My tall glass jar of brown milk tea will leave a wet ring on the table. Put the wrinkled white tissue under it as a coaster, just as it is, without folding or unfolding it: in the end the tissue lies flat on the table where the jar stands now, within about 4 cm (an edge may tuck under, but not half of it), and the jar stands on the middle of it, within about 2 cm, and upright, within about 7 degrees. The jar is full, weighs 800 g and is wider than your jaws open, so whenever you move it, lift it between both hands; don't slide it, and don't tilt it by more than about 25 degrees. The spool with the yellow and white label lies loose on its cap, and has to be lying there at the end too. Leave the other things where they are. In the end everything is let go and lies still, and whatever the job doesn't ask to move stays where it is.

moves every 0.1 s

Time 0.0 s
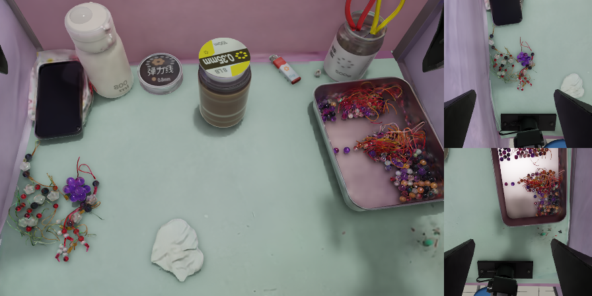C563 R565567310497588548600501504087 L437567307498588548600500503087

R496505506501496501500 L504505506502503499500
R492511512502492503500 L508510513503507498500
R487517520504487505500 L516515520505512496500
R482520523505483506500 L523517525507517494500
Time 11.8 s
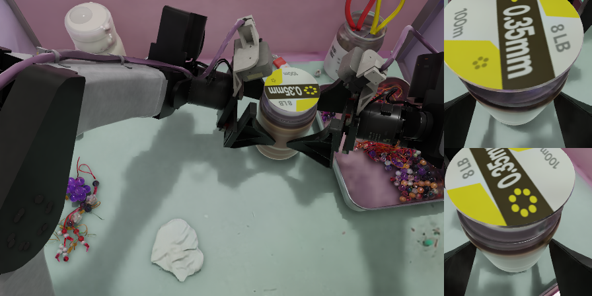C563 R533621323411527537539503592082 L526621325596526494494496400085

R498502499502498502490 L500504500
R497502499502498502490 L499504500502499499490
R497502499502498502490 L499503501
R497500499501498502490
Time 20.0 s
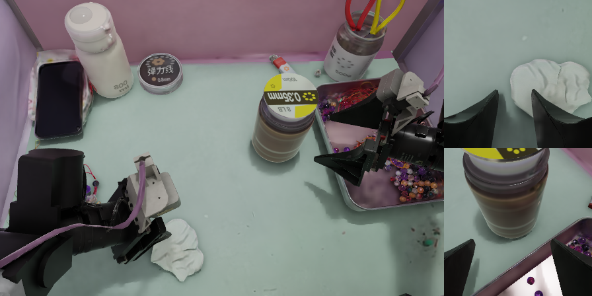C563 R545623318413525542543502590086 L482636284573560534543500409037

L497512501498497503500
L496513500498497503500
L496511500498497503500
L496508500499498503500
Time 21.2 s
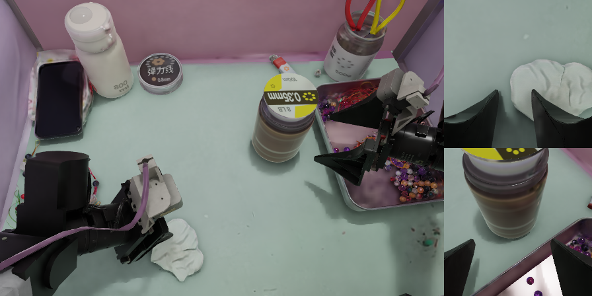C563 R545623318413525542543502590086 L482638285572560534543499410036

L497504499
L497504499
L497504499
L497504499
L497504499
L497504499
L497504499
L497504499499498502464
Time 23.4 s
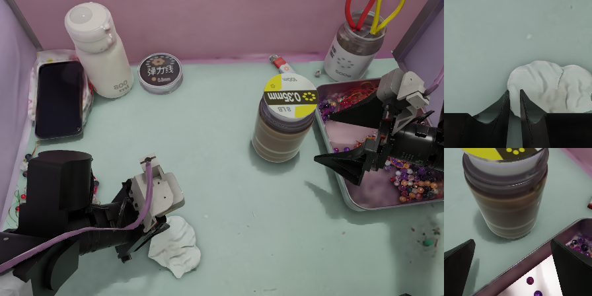C563 R545623318413525542543502590086 L482638285570562535544501410011

L502498500
L502498500
L502498500
L502498500
L502498500
L502498500
L502498500
L502498500
L502498500
L502498500
L502498500
L502498500
L502498500
L502498500
L501494504
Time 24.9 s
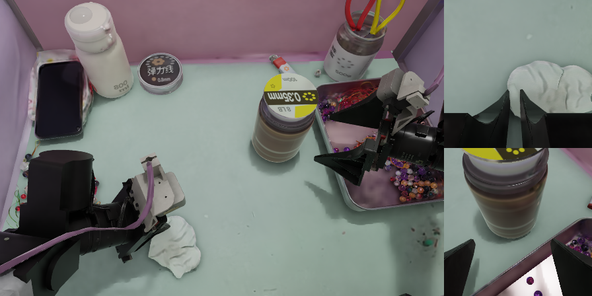C563 R545623318413525542543502590086 L482638285570562535545500411011

L501490509
L503483523
L505478536503500499491
L510478547505500498491
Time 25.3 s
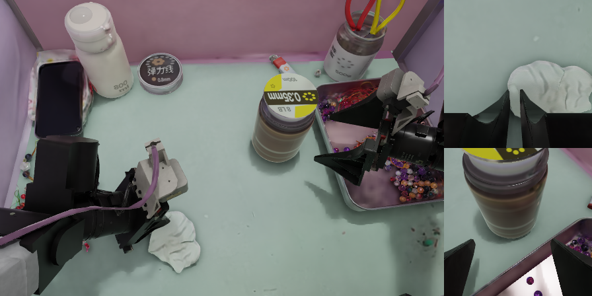C563 R545623318413525542543502590086 L482638289568566532546495411011

L514481552506500498491
L515481545507501497491
L518481545506501496491
L520481548506501496491
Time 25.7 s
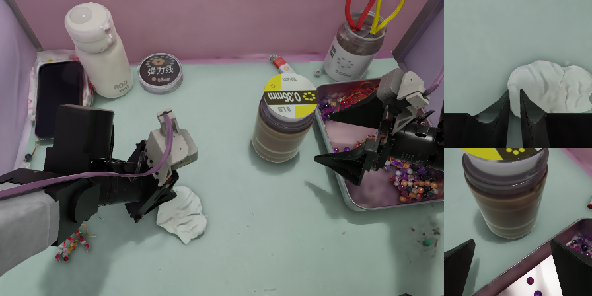C563 R545623318413525542543502590086 L484638300567567533547496412011

L519481545506501496491
L519481545506501496491
L521482548506501496491
L520481545506501496491
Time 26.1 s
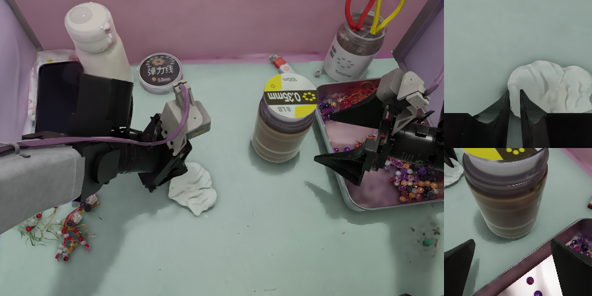C563 R545623318413525542543502590086 L488638312566567533547497412010

L520482546506501496491
L521482548506501496491
L519482544506501496491
L520482545506501495491
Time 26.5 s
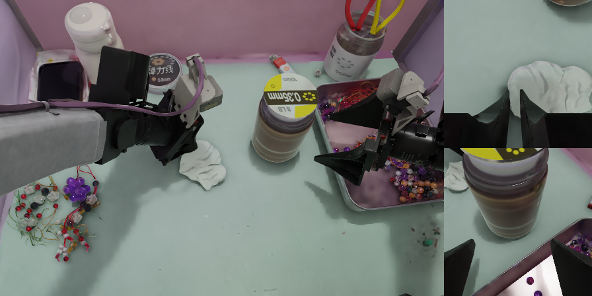C563 R545623318413525542543502590086 L492638322566567534548497412010

L521483547505501496491
L520483544505501496491
L519483543505501496491
L517485541504501496491
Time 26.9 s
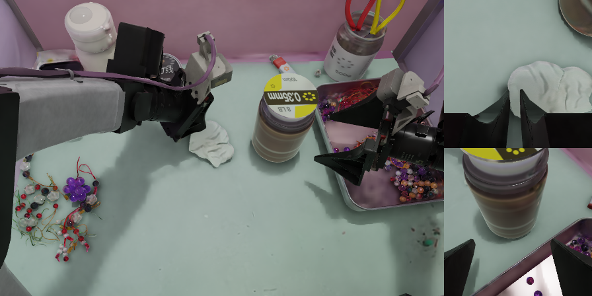C563 R545623318413525542543502590086 L496638334566567535549498413010

L517485539504502496491
L514486535505502496491
L512487531505502496491
L511488528504502496491
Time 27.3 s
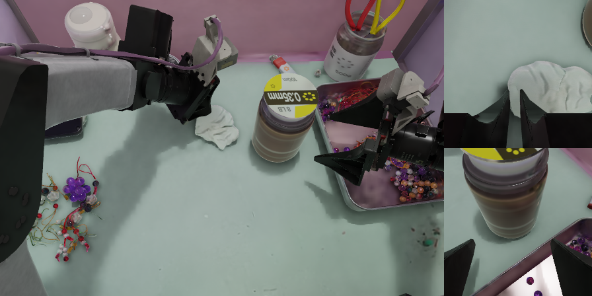C563 R545623318413525542543502590086 L498638342566566536549498413010

L510488525504502496491
L509488522504502496491
L507489520503502496491
L507490519503502496491
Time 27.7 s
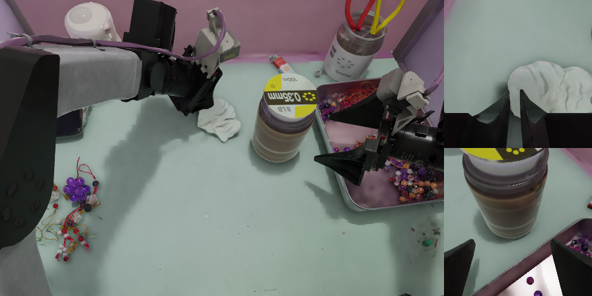C563 R545623318413525542543502590086 L499638346566566536549498413010

L506491519503502496491
L505491519503502496491
L505491516503502497491
L505491513503502497491
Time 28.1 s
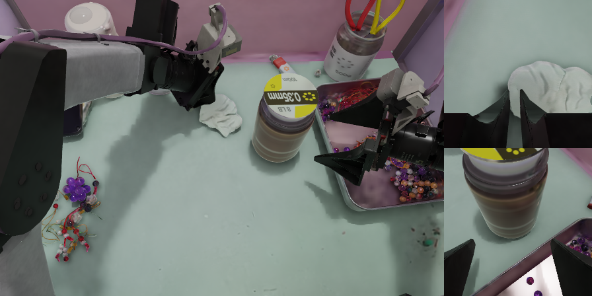C563 R545623318413525542543502590086 L500638348566566536549498413010

L504491511503502497491
L503491511503502497491
L503492511503502497491
L503491511503502497491
L504492509503502497491
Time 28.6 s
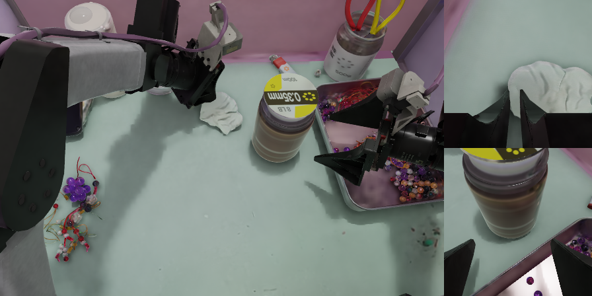C563 R545623318413525542543502590086 L500638350566565536549499413010

L504492506503502497491
L503493504502502497491
L502493503502502498491
L501495503
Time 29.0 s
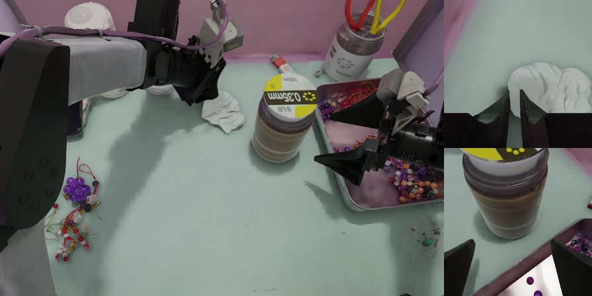C563 R545623318413525542543502590086 L502637350568564536548499412010

L499497502
L499499501
L498499501
hold
hold
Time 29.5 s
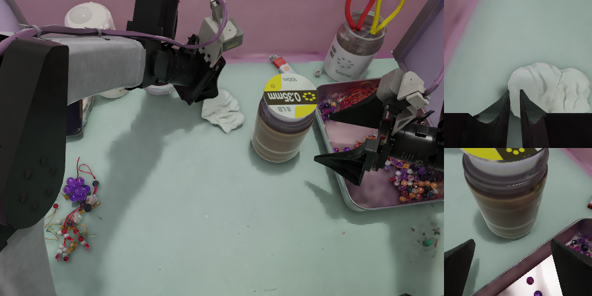C563 R545623318413525542543502590086 L501636351569563536547499412010

hold
hold
hold
L499491503501500499540
L498483506501500499540
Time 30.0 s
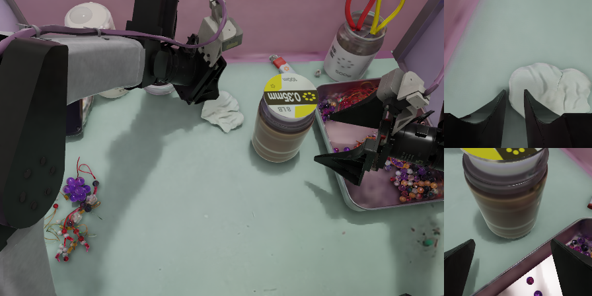C563 R545623318413525542543502590086 L501636351569563536547499412034

L499469504502501498540
L501457500504502497539
L502453497505503497534
L505460486507507493516
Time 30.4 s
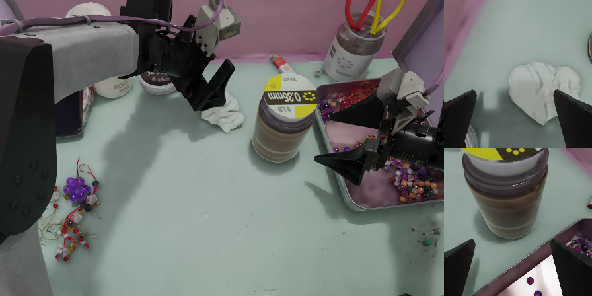C563 R545623318413525542543502590086 L501630351570562535546498411087

L507472475508512489500
L508486463506516487500
L509496455502518487500
L511494455502520485500
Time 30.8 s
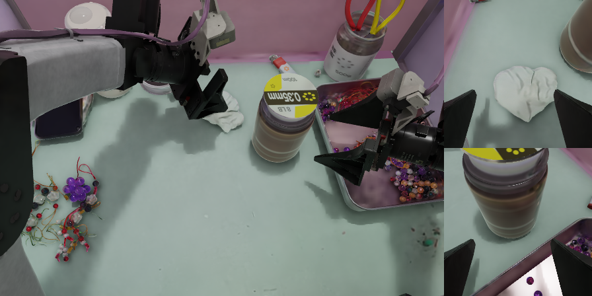C563 R545623318413525542543502590086 L503627343581551528533499406087

L511488454504520484500
L512485454504520483500
L513485453503520483500
L510487464502515487500
